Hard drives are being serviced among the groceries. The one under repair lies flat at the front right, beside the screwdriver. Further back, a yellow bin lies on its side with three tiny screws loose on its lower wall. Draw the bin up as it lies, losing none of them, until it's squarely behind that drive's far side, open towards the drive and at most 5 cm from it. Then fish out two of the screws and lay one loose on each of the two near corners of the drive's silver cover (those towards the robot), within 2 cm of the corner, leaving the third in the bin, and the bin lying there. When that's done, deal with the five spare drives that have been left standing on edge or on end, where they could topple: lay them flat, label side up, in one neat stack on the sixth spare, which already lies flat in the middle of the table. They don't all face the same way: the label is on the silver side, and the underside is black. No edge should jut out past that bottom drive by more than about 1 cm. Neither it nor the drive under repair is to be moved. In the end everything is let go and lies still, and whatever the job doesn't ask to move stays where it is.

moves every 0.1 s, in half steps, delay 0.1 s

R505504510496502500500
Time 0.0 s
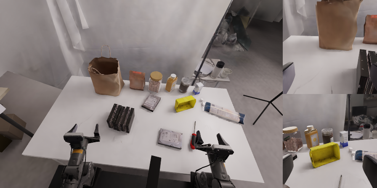C550 R590662319508506600599511491100 L433665330496514599600505503100

R509508519492504499500
R515518537486506497490
R520520551484506495490
R522524561484506495488
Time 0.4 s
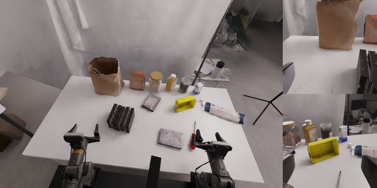C550 R591665323509514599599510489093 L433665330496514599600505503100

R523524565483504493492
R523522573485498491489
R524520579485492493492
R518520589488482499489
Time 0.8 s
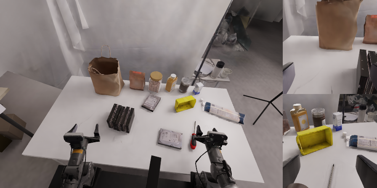C550 R596673332513528595599505485078 L433665330496514599600505503100

R515524595488474501492
R517532607488466501489
R522536615488460501492
R527544622488454503489
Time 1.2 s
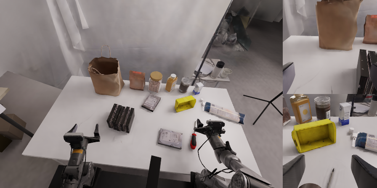C550 R600680348500538592600504498064 L433665330496514599600505503100

R529550626488448501492
R533554626490446501489
R535556622490444499492
R536554610492448499490
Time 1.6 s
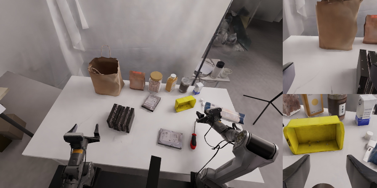C550 R605689370475546585596506526049 L433665330496514599600505503100

R535552602492452497493
R525538570494464498494
R517526545496474498500
R509512519498486500500
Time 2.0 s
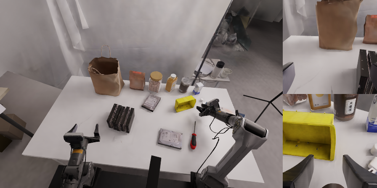C550 R610698386455550574587506548040 L433665330496514599600505503100

R507502510500494500500
R504498504
R504496502
R504496502
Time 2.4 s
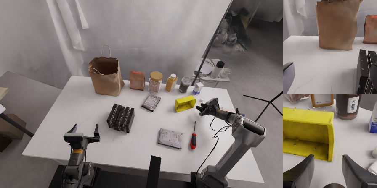C550 R611700388452550572585506552039 L433665330496514599600505503100

R504496502
R504498502
R504498502
hold
hold
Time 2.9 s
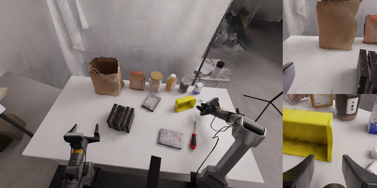C550 R611699388452550572585506552039 L433665330496514599600505503100

hold
hold
R495506510
R489512519
R478522536
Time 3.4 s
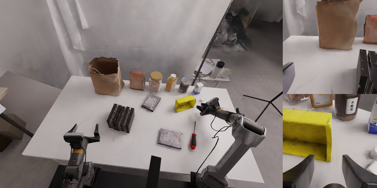C550 R611700388452550572585506552039 L433665330496514599600505503100

R470530552
R468532554500502500493
R471530550500502500493
R481520537500502498493
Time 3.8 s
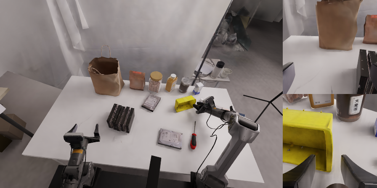C550 R607705395451550571584507553034 L433665330496514599600505503100

R490512525
R495504514
R499502510
R501500508
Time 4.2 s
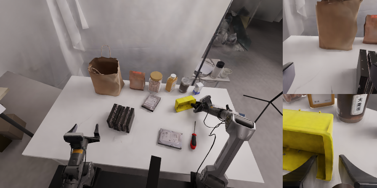C550 R605707398451550571584507554029 L433665330496514599600505503100

R501500508
R498500506
R498500506
R498500504
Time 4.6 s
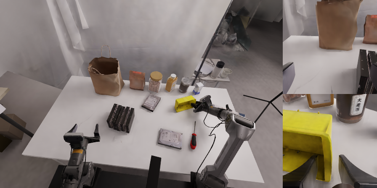C550 R605707399451550571585506553029 L433665330496514599600505503100

hold
hold
hold
hold
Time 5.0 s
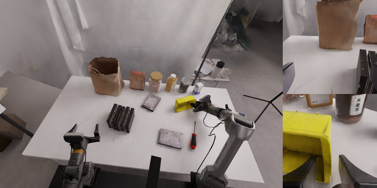C550 R605707399452550572585506552029 L433665330496514599600505503100

R500500500500500500482
R500500500500500500482
R500500500500500500492
hold
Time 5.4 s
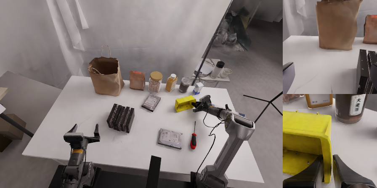C550 R605707399452550572585506552012 L433665330496514599600505503100

hold
hold
R500500500500500500488
R500500500500500500488
R500500500500500500492
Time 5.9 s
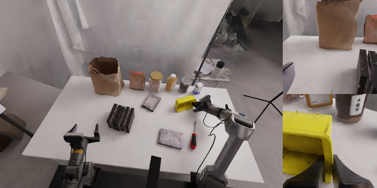C550 R605707399452550572585506552009 L433665330496514599600505503100

R500500500500500500492
R500500500500500500492
R500494500
R500488500
R500484500
R500480498
R500480498
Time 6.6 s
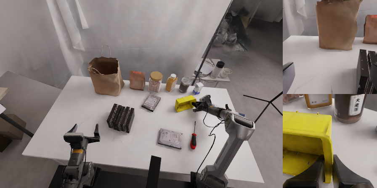C550 R605706399453551572585507552009 L433665330496514599600505503100

R498486498
R498490498
R498492498
R498492498
R498492498
R498494498
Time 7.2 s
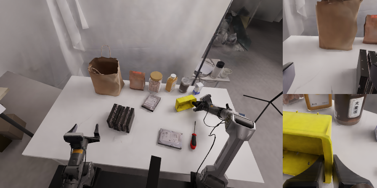C550 R605705399453551572585506552009 L433665330496514599600505503100

R498496500
hold
hold
R493498490502504502492
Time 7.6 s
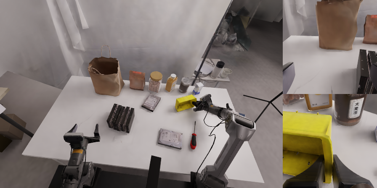C550 R605705399453551572585506552009 L433665330496514599600505503100

R487498481502508502492
R475500462502516502492
R468502446502524502492
R463504432502530500492
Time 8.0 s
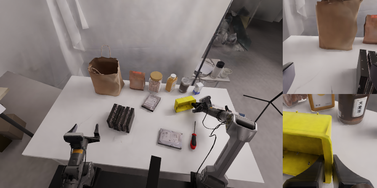C550 R602704394455550574588508547009 L433665330496514599600505503100

R461506427502534498492
R461506425500536498492
R461506423500536498492
R461506423500536498492
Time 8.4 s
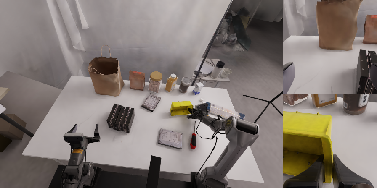C550 R594704381469550581595509531009 L433665330496514599600505503100

R459504423502536498492
R457500423502536498492
R459498423502536498492
R463498424502532498492
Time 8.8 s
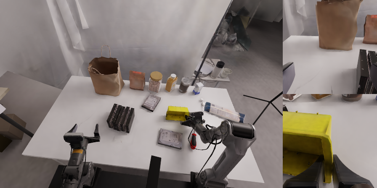C550 R585705367486552584599509512009 L433665330496514599600505503100

R467500424502528496492
R476504438502520496492
R485506451504514496492
R494510470504508496492
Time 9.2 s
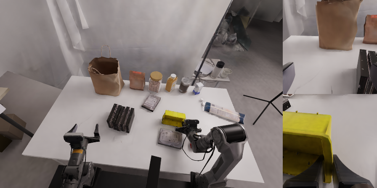C550 R578705355498552586600508498009 L433665330496514599600505503100

R499514484
R501516492
R504514494
R506510494
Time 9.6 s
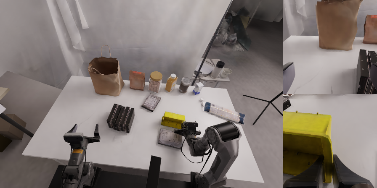C550 R577706353500550587600506497009 L433665330496514599600505503100

R506510494
R504508494
R504508494
R504506496
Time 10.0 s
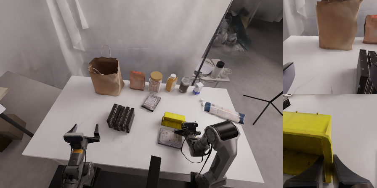C550 R577706353500550587600506496009 L433665330496514599600505503100

R504506496
R502506498
R502504498
R502504498
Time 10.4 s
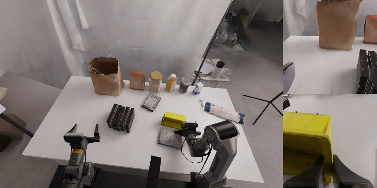C550 R577707353500550587600506496009 L433665330496514599600505503100

R502504498
R502504498
hold
R500504498
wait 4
R502502498498500498514
R500502498498500498505
hold
R498496502
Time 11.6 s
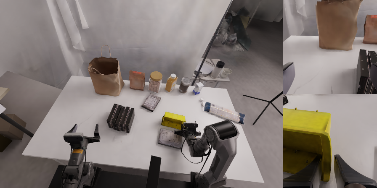C550 R578708352502551586600504496015 L433665330496514599600505503100

R498496502
R498496502
R498496502
R498496502502500504507
R498496500502500502507
R497492486502498502515
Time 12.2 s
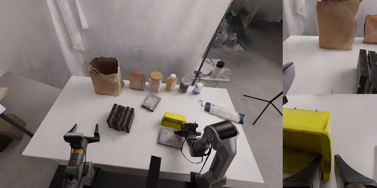C550 R578708352502551586600505495018 L433665330496514599600505503100

R496490474502498500512
R495484456502500502506
R492478444500500502500
R475476456498504502500
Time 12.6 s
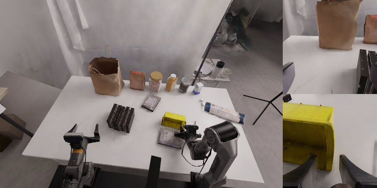C550 R576707347500552586600505497031 L433665330496514599600505503100

R458478469494508500500
R437488494488514501492
R421494518486520501492
R413506540484526499492
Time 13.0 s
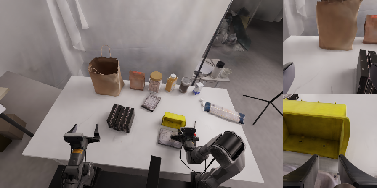C550 R569703342503555584600505493026 L433665330496514599600505503100

R409514552484530495495
R433524543485524491500
R454526529487516491500
R479520513492508495500
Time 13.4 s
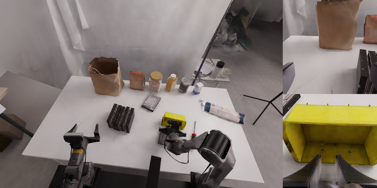C550 R555705350517560578598501478020 L433665330496514599600505503100

R488510507494504496500
R492504503
R492502503
R494502502
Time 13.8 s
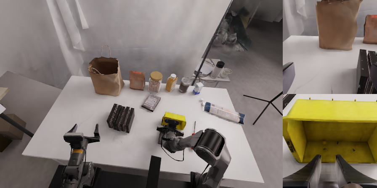C550 R554707351521561576597499475020 L433665330496514599600505503100

R494502502
R494500502
R496500502
hold
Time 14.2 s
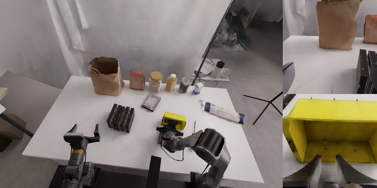C550 R553707351520562576597499475020 L433665330496514599600505503100

hold
hold
R501506510
R503510518
R506520534
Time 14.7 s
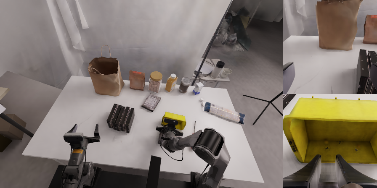C550 R553708352520562576597498475020 L433665330496514599600505503100

R507524548
R507524548
R507520542
R506512528
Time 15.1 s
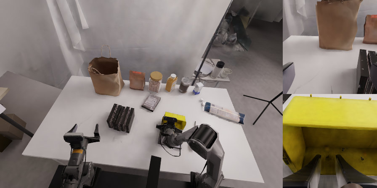C550 R554712358521563575597497476020 L433665330496514599600505503100

R503508520
R503502512
R503500508
R502498504
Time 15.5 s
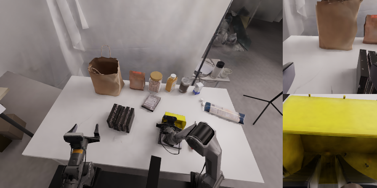C550 R555714360520563575597497476020 L433665330496514599600505503100

R502498504
R502498504
R502498504
hold
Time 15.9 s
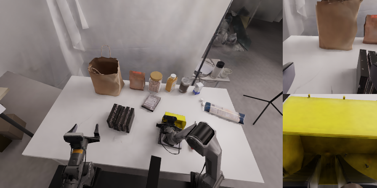C550 R555714361520562575597498476020 L433665330496514599600505503100

hold
hold
hold
R500502500
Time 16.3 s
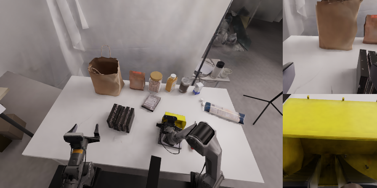C550 R555714361520562576597498476020 L433665330496514599600505503100

R500506500
R500508500
R500508500
R502504500
R502504500
